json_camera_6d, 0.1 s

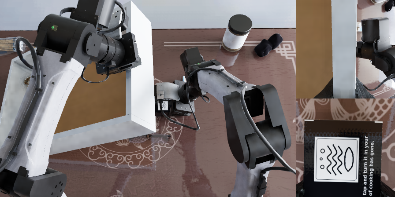R 79 26 914, -40 40 83, -1 -90 43, 57. L -31 -89 653, 48 7 88, 86 -22 -45, 15. Camera 860, -2 -42 -91
{"right": {"position": [0.079, 0.026, 0.914], "rotation": [-0.918, -0.161, -0.361, -0.011, -0.903, 0.429], "gripper": 0.057}, "left": {"position": [-0.031, -0.089, 0.653], "rotation": [-0.166, -0.972, 0.166, 0.862, -0.225, -0.455], "gripper": 0.015}}

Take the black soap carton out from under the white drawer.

{"right": {"position": [0.081, 0.022, 0.905], "rotation": [-0.918, -0.161, -0.362, -0.011, -0.903, 0.429], "gripper": 0.052}, "left": {"position": [-0.029, -0.094, 0.652], "rotation": [-0.174, -0.973, 0.148, 0.858, -0.224, -0.462], "gripper": 0.000}}
